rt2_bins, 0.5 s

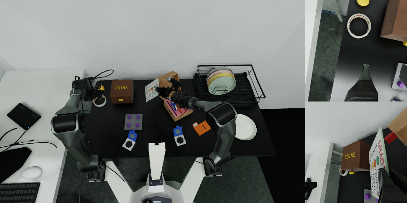R 419 -42 229, 68 54 -50, 2 -69 -72, 3. L 388 333 213, 26 0 -97, 16 -99 4, 51. Camera -167 10 1078, 51 -2 -86, -5 -100 -1

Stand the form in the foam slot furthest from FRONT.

0 114 82 137 86 113 146 255 128 128 128 128 128 128 128
